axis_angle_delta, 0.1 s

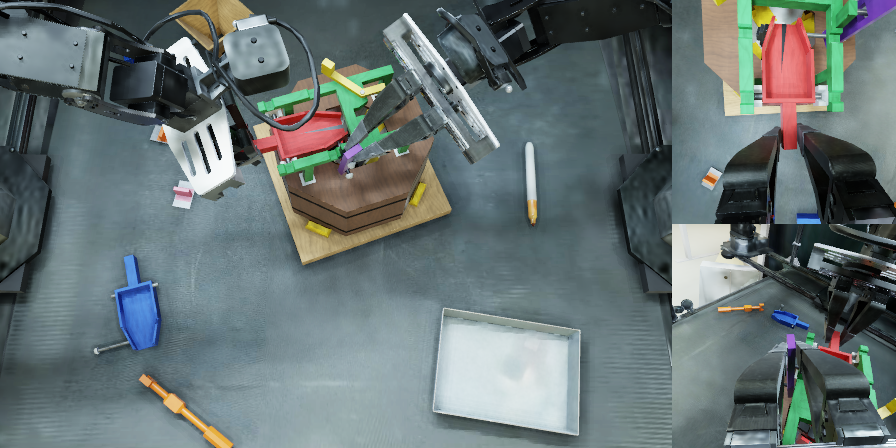R 7 -27 214, -52 82 -25, 78 57 24, 6. L 34 88 163, 16 -44 -88, -94 -35 1, 13. Camera -247 -8 722, 33 1 -94, 0 -100 0

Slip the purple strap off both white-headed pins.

right position: -0.1 -0.2 0.0; rotation: -0.37 0.83 -0.41 1.3; gripper: 0.0
left position: 0.4 -0.1 -0.3; rotation: 0.57 0.82 -0.11 1.3; gripper: 0.0
